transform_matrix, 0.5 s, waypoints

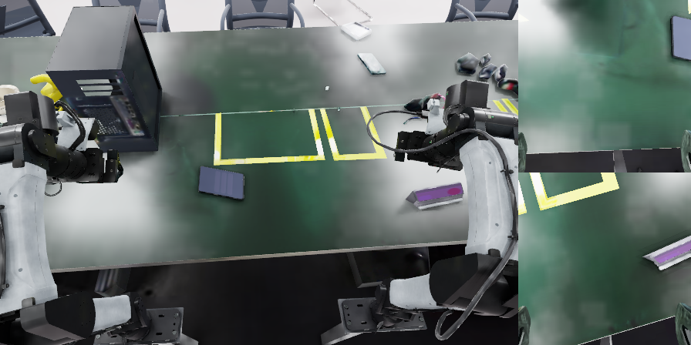R 306 -390 276, 44 -10 -89, -24 -97 -1, 94. L 274 357 306, 46 1 -89, 0 -100 -1, 98. Camera -109 17 837, 56 -3 -83, -5 -100 0
right matrix: 0.863 -0.241 0.445 0.306 -0.219 -0.971 -0.101 -0.390 0.456 -0.010 -0.890 0.276; gripper: 0.094
left matrix: 0.889 -0.003 0.458 0.274 -0.008 -1.000 0.009 0.357 0.458 -0.011 -0.889 0.306; gripper: 0.098

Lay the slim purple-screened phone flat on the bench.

right matrix: 0.686 -0.645 0.338 0.331 -0.572 -0.764 -0.299 -0.456 0.451 0.012 -0.893 0.222; gripper: 0.085
